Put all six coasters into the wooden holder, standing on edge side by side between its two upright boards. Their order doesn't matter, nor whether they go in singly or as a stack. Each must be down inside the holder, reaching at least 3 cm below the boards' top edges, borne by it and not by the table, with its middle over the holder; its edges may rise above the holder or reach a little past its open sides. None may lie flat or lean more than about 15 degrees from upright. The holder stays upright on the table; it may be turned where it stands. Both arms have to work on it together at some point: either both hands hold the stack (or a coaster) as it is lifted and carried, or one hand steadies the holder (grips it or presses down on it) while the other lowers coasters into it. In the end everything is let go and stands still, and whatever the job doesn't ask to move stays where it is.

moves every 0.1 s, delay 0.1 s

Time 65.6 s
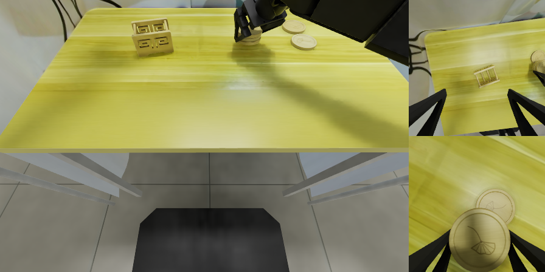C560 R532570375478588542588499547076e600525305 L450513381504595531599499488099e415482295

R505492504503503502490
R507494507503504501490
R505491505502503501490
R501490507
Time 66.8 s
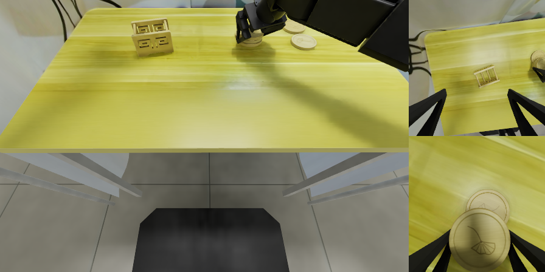C560 R533574379481588543591499541076e598526305 L450513381504595531599499488099e415482295

R495488502502499501490
R496488502502499501490
R495488502503499501490
R496489502
R496490502
R497492501
R497493501
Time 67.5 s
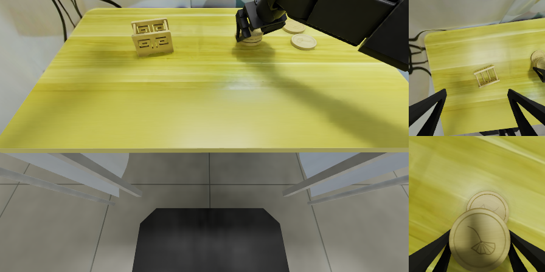C560 R533573380480587544591499542076e598526305 L450513381504595531599499488099e415482295

R498495500
R499497500
hold
hold
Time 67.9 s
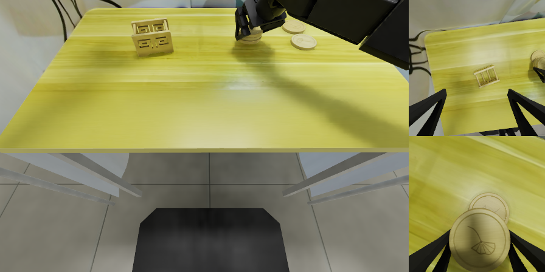C560 R532572380480587545591499542076e597526306 L450513381504595531599499488099e415482295

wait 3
R503503512
R504506521
R508507523
R507506517498503500490
R503504513
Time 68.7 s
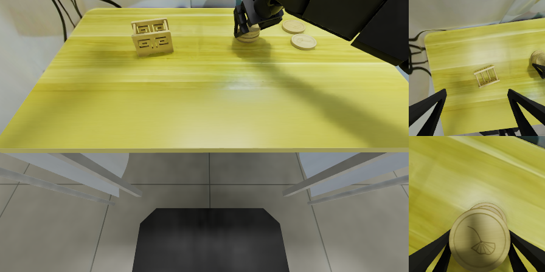C560 R532573387479587545590499544076e594526307 L450513381504595531599499488099e415482295

R501505508
R501508503
R504512501
R504515500
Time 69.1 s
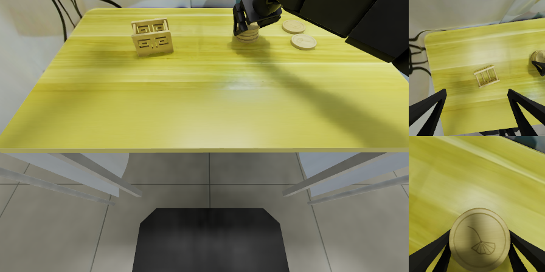C560 R531573388479586547590499543076e593526308 L450513381504595531599499488099e415482295

R504516499
R504516498498501500522
R503515498497501500522
R504513498497501499516
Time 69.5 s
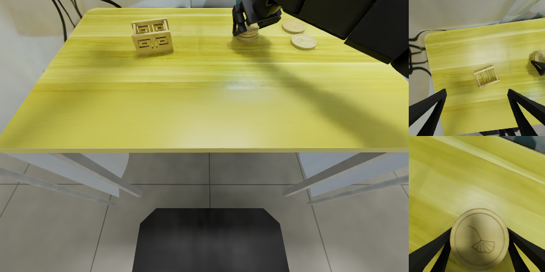C560 R531574389478586547590499544094e593526308 L450513381504595531599499488099e415482295

R504512499
R503512498
R503512498
R502511498
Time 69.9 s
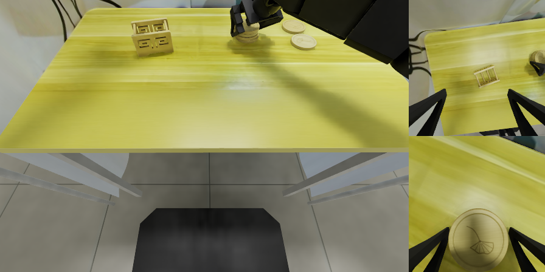C560 R532575389479586547590499543096e593526308 L450513381504595531599499488099e415482295

R502509499
R500506499
R500506499
R500508499
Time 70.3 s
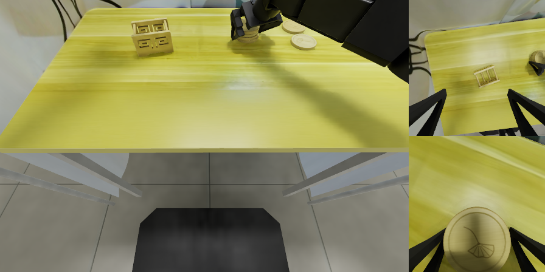C560 R532577389479586546591500542096e593527308 L450513381504595531599499488099e415482295

R500508499
R500508498
R501509498
R501509498
R501509498499500500467
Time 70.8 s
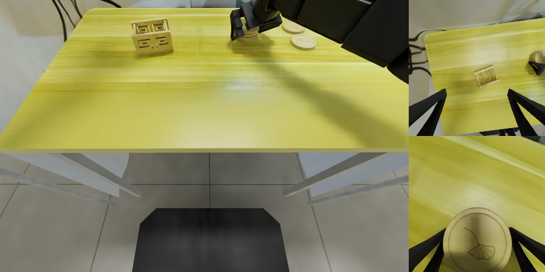C560 R531577389478586546590500543090e592528308 L450513381504595531599499488099e415482295

R501509498499500500467
R503509497498500499480
R504508498498501499488
R504508498498501499488
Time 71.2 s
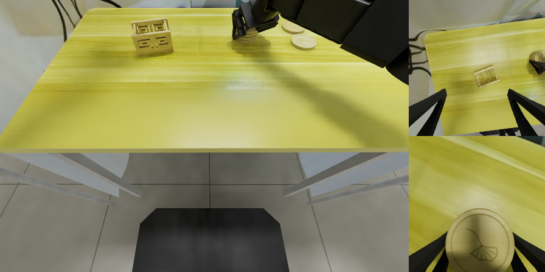C560 R531577389477586547590500544076e592528308 L450513381504595531599499488099e415482295

R504508498498501499488
R504508498
R504508498
R504508498
R504508498
R504508498
R503508498
R504508498
R504508498
R503508498
R504508498
R504508498
R504508498
R503508498
R505492498
R507476497
R514471492501507500490
R522469488503513501490
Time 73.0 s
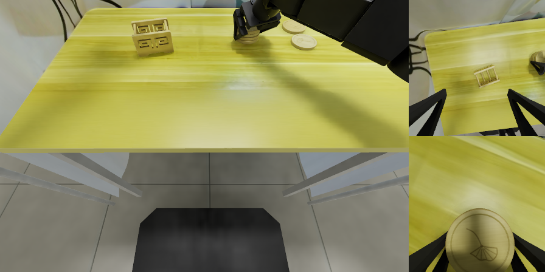C560 R536575386484588544594500534076e595527307 L450513380504595531599499488099e415482295

R524473483504514501490
R521478482505514500490
R517481480504512501490
R517484479503512501490e517502490
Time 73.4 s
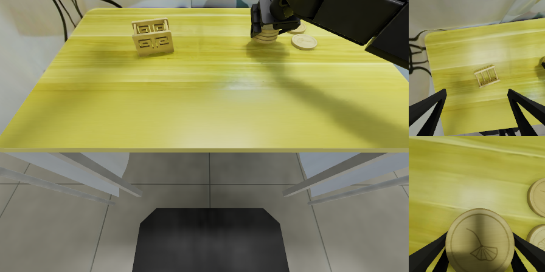C560 R547572380495588548599499512076e602526303 L450513381504595531599499488099e415482295

R521486480503514500490e516502490
R520486480503514502490
R521482482504513501490
R522482482503514500490
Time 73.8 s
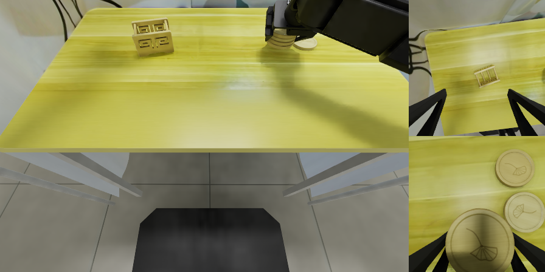C560 R558571372507588548599499487076e607527300 L450513381504595531599499488099e415482295

R522482483503514500490
R519482485504512500490
R512478493505507500490
R510484503504503499490e505485497
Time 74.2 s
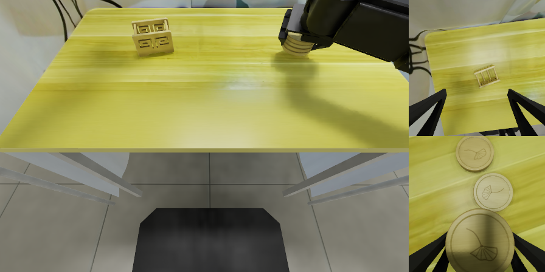C560 R567571365517588544594499467076e610526298 L450513381504595531599499488099e415482295

R511489508504503500490e503489499
R514490509503504500490
R516490509503505500490
R510489507503503500490
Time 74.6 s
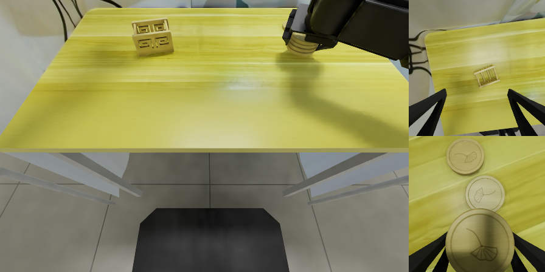C560 R570572367519588544593498463076e611525298 L450513381504595531599499488099e415482295

R505491507
R503492509
R502493510
R500494509
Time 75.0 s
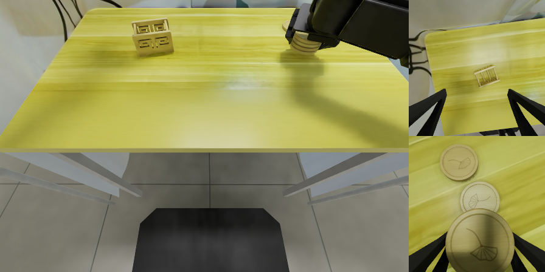C560 R573573368521587544592497462076e611525298 L450513381504595531599499488099e415482295

R500494509
R497492508
R495491506
R495489505
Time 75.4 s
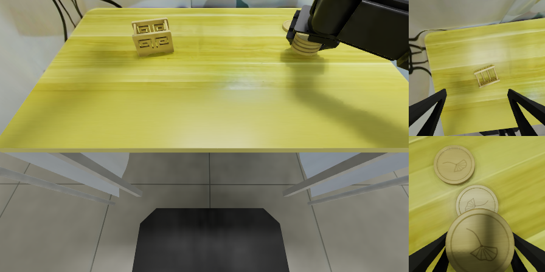C560 R573574370521587544592497461076e611526298 L450513381504595531599499488099e415482295

R495489504
R496489504
R496489504
R496491503
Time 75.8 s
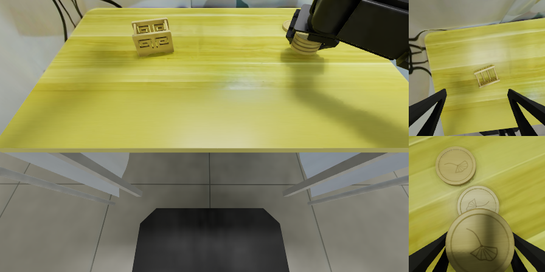C560 R573573370521587545592498461076e610526298 L450513381504595531599499488099e415482295

R497494502
R497494502
R499495501
R499495501
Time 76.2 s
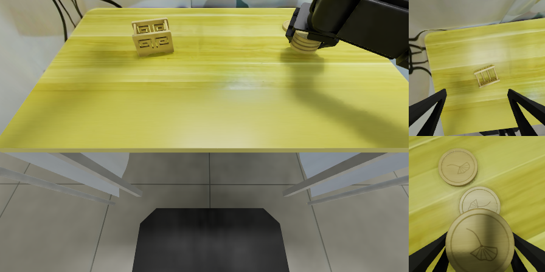C560 R573572370520587545592499461076e610526298 L450513381504595531599499488099e415482295

R500496501
R500498500
hold
hold
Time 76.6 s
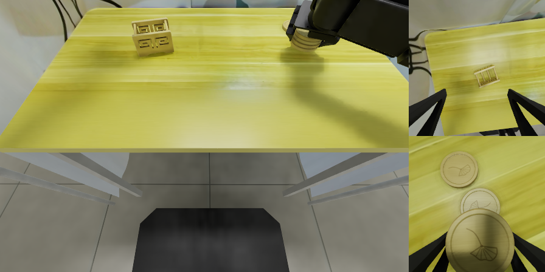C560 R572571371519587546593499463076e610525298 L450513381504595531599499488099e415482295

hold
R506501511
R511501519
R516503520500504500490
R515506516499504500490
R509509513
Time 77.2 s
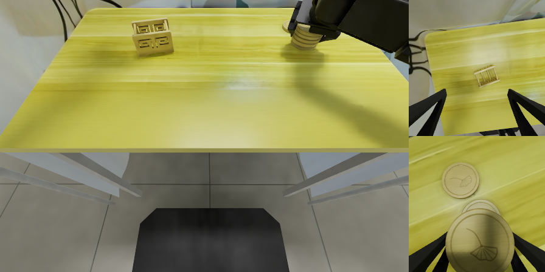C560 R575571377519586547593499463076e609526299 L450513381504595531599499488099e415482295

R507509509
R505512504
R504514500
R502516498
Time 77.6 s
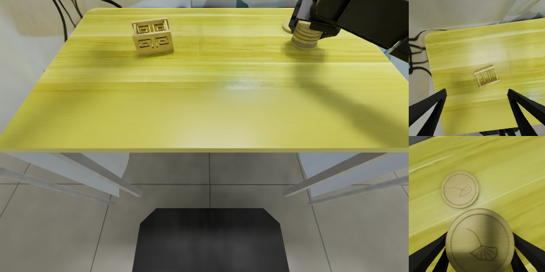C560 R577572380520586548592500462076e608526299 L450513381504595531599499488099e415482295

R502514498498501500522
R502510498498501500522
R502508499498501500516
R502508498
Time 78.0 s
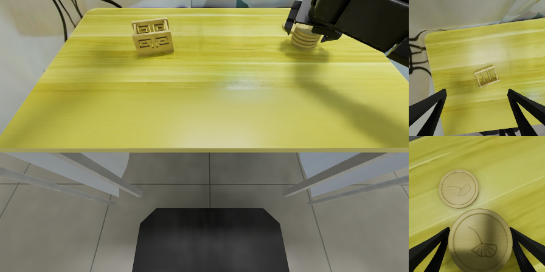C560 R577573380520586548592500462096e608527299 L450513381504595531599499488099e415482295

R502508498
R502508499
R502508499
R501508498
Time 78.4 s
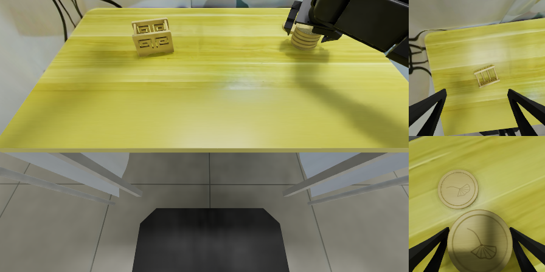C560 R577574380520586547592500461096e608528299 L450513381504595531599499488099e415482295

R500507498
R500506499
R500507499
R500506500
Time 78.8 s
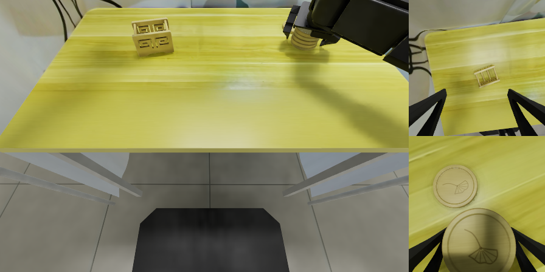C560 R577577380520586546592499461096e608529299 L450513381504595531599499488099e415482295

R500504500
R500503500
R500504499
R500503499500500500467
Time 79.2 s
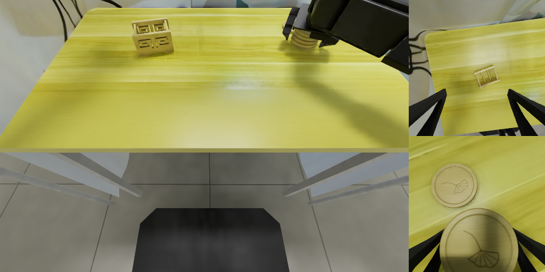C560 R577577380520586546592499461096e608529299 L450513381504595531599499488099e415482295

R500503499500500500467
R500503499499500500480
R500503499499500500488
R501503499500500500488
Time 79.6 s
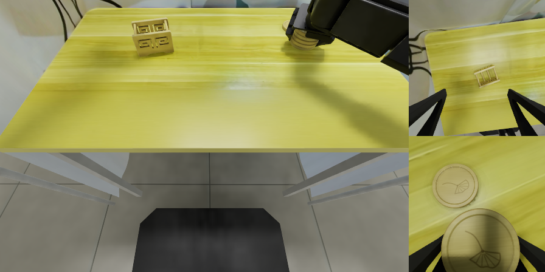C560 R577577380520586547592499461076e608529299 L450513381504595531599499488099e415482295

R501503499500500500488
R501503498
R501503498
R501502499
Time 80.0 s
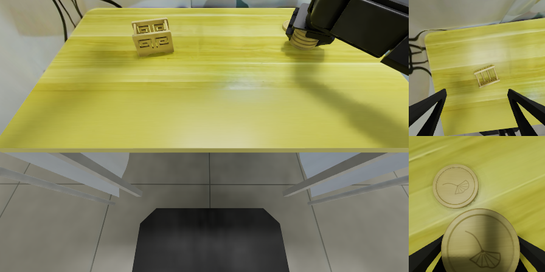C560 R577577380520586547592500461076e608529299 L450513381504595531599499488099e415482295

R500502499
R500502499
R501502499
R500502499
R500502499
R500502499
R500502499
R499502499
R499502499
R500502499
R501489498
R502477498
R497470502501493500490
R496464508503487499490
R496464511504486500490
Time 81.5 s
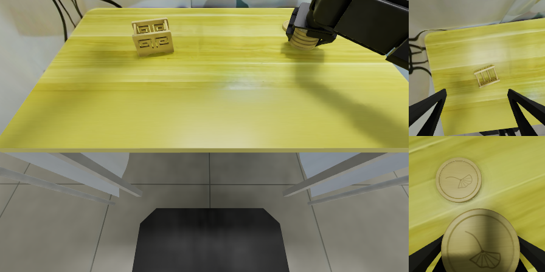C560 R575573380514588545596499473076e609527299 L450513381504595531599499488099e415482295

R496468513504486500490
R497480516504490500490
R501485519504495500490
R503487520503498500490
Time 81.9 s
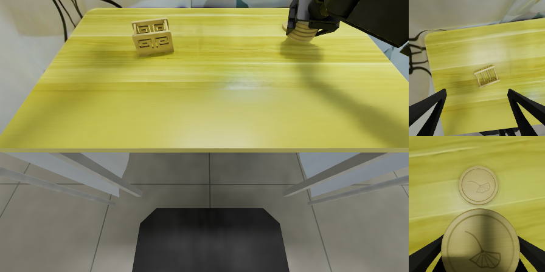C560 R574572383508588547599498487076e610525298 L450513381504595531599499488099e415482295

R501487518503499501490
R497486515503499501490
R499486513503500501490
R500487513504500501490
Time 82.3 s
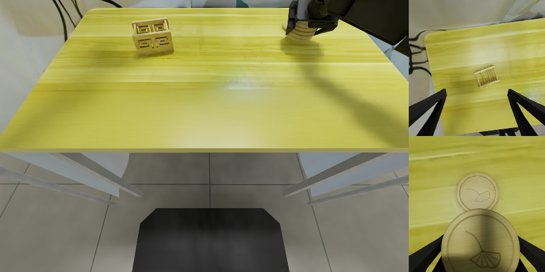C560 R574574386507588547599498489076e609525299 L450513381504595531599499488099e415482295

R500488513504501501490
R499489512
R498489510
R498488508
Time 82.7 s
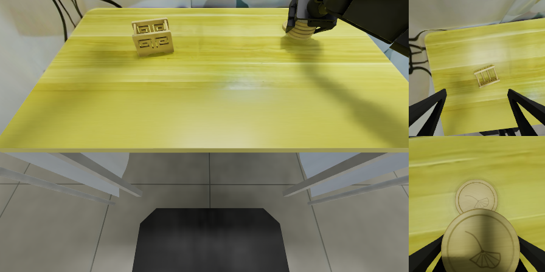C560 R574574389507587548599498488076e608525300 L450513381504595531599499488099e415482295

R498487507
R498486506
R497486505
R497486505
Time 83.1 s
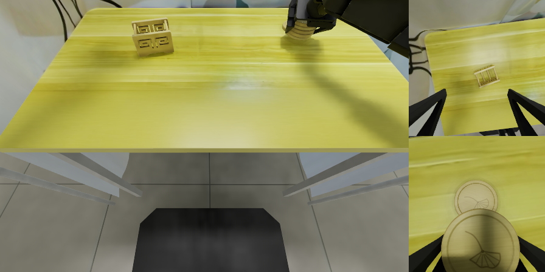C560 R574574389507587548599498488076e607525300 L450513381504595531599499488099e415482295

R497486505
R498489505
R499490504
R500490503
R500493502
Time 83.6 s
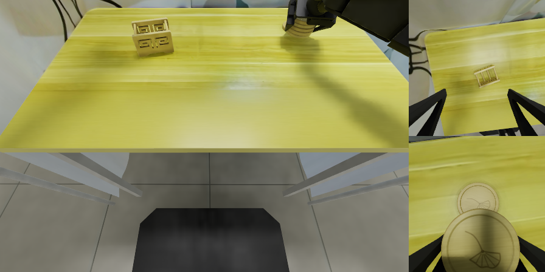C560 R574572390507587549599499488076e607525300 L450513381504595531599499488099e415482295

R500497501
hold
hold
R501499515
R502498526
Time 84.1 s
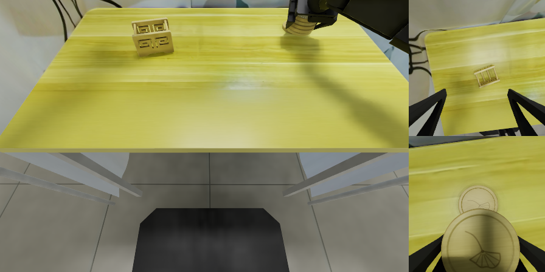C560 R573571393506587550599499490076e604524302 L450513381504595531599499488099e415482295

R505497527
R507501521
R510506517
R508507510
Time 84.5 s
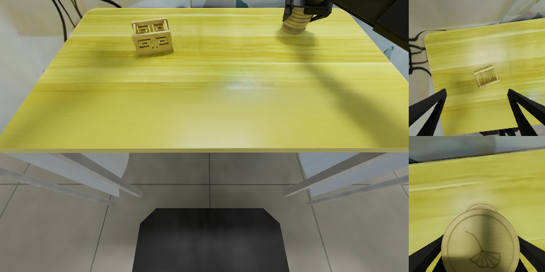C560 R574572402506586550599499489076e599523305 L450513381504595531599499488099e415482295

R505508504
R502509500
R500511498
R499512497
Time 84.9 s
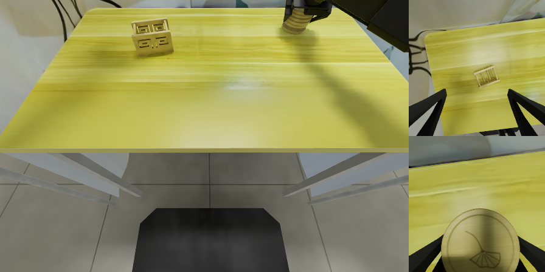C560 R575572403507586551599499488076e597523306 L450513381504595531599499488099e415482295

R499511497498499500522
R499510497498499500522
R500509498498500500516
R500508498
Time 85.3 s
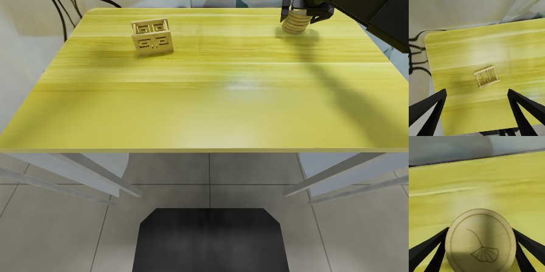C560 R575573403506586551599499489096e597523306 L450513381504595531599499488099e415482295

R500508497
R500507497
R500507498
R500506498
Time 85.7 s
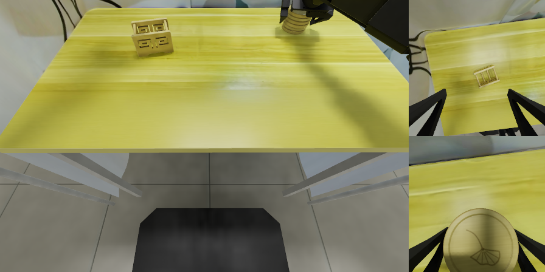C560 R575574402506586550599499488096e597524306 L450513381504595531599499488099e415482295

R501505499
R500507499
R500509499
R501507499
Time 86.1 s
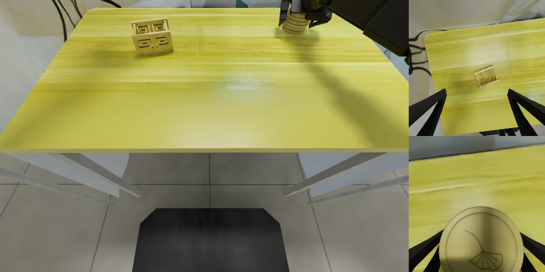C560 R575576402506587550599499489096e597525306 L450513381504595531599499488099e415482295

R500504499
R500504500
R500504500
R500504499
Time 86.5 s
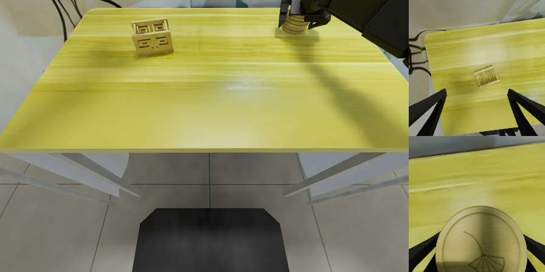C560 R575577402506586550599499489096e597525306 L450513381504595531599499488099e415482295

R500504499499500500467
R500504499499500500467
R502504499500501500480
R503503499500501499488
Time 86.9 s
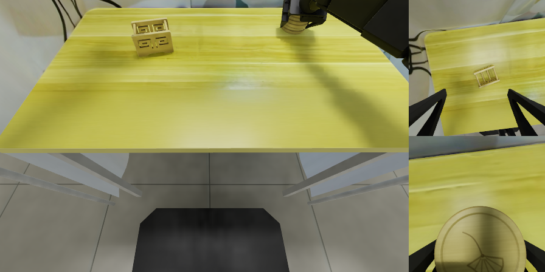C560 R574577402506586550599500489076e596525306 L450513381504595531599499488099e415482295

R502504498499500500488
R502503499499500500488
R502503499
R502503499
R502503499
R502503499
R501503499
R501502499
R501502499
R501502499
R501502499
R500502499
R500502499
R500502499
R500502499
R500502500
R500493500 L509503503505505501481
R502485499 L517507507510510502481
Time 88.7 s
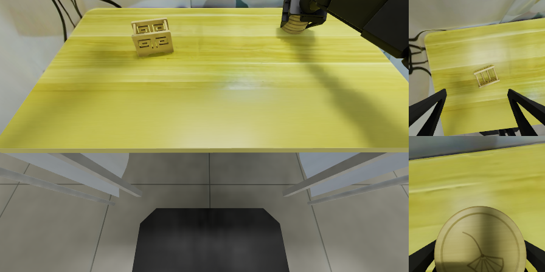C560 R574577402506586550599500489076e597525306 L451512382504594534599500487089e415483295

R502474499 L522512505512514503491
R500463501502498499490 L522514505512514503500e495501498
R497459500503493499490 L522513504512514503500e496499498
R492453501505489500490 L519510504512513505500
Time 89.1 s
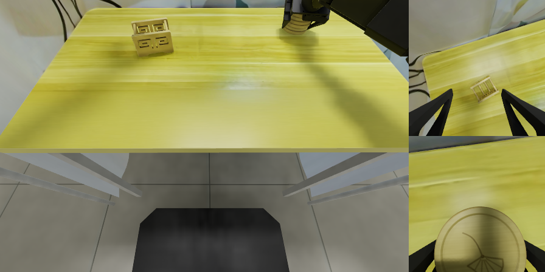C560 R575575400505589545600499491076e598524305 L460517385508586550595509469079e414485296

R488456500506488500490 L521507504512513503500
R487462498505488500490 L521512505512513503500
R486467497504487500490 L521516505512513503500
R488467497505487500490 L521516503511513503500
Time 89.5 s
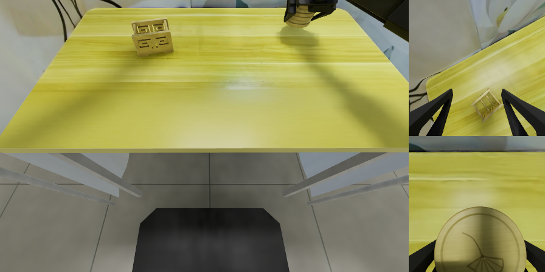C560 R572569397497589546600500507076e603521303 L470518389516574565586521455079e414487296

R490467497505488500490 L520514503511513503500
R490468497505488500490 L520515503511513503500
R489468497505488500490e509492494 L519516502511512503500
R488468497505488501490e508492495 L520516500511512504500
